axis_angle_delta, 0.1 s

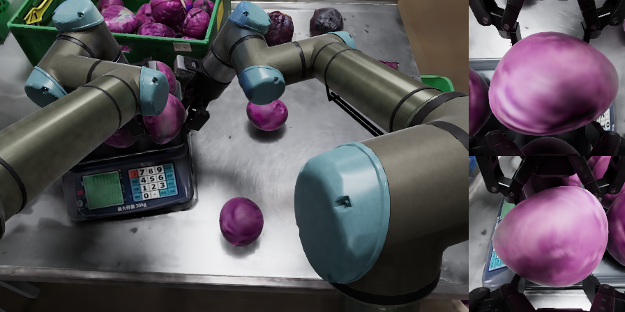R 555 194 173, -12 54 -83, 98 21 -1, 70. L 535 280 180, 3 -16 -99, -98 -20 0, 81. Camera -6 15 859, 55 6 -83, 6 -100 -3

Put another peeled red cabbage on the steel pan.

right position: 0.0 0.3 -0.9; rotation: 0.82 -0.20 0.54 0.5; gripper: 7.0
left position: 0.1 -0.3 -1.0; rotation: -0.98 -0.11 -0.17 0.6; gripper: 8.0
